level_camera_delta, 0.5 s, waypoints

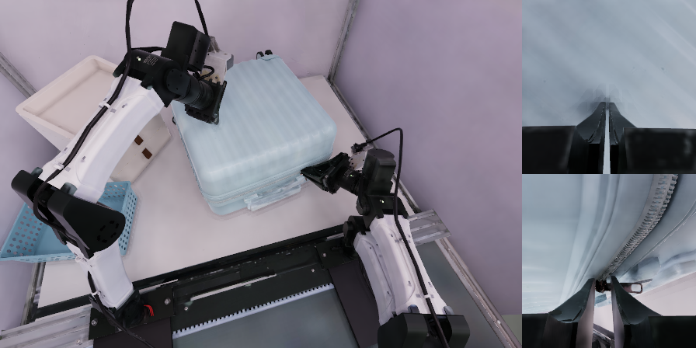R 139 589 380, -63 34 70, 38 92 -11, 13. L -117 455 460, 27 77 57, 90 0 -43, 0. Camera 720, 0 85 53, 100 0 0

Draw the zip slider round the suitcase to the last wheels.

R463498477493497504494 L495528488489500505500
